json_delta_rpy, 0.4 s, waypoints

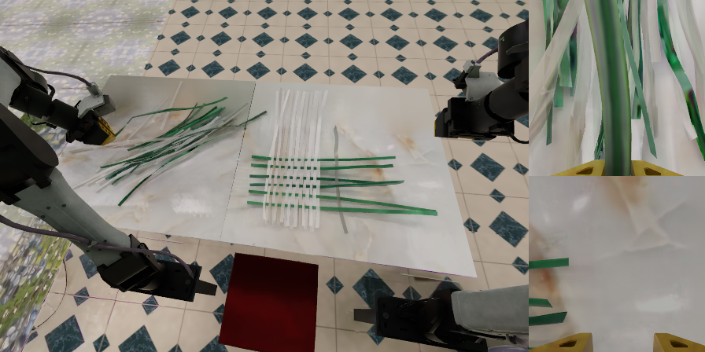R 362 -319 185, 35 0 -94, 1 -100 0, 24. L 313 498 132, 18 -41 -90, -79 -60 12, 8. Camera -17 -9 619, 46 14 -88, 15 -99 -7

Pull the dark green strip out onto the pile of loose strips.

{"right": {"position": {"x": 0.0, "y": 0.1, "z": -0.1}, "grip": 0.26}, "left": {"position": {"x": -8.5, "y": 38.0, "z": -49.1}, "rotation": {"roll": 3.4, "pitch": 2.9, "yaw": -7.2}, "grip": 0.02}}
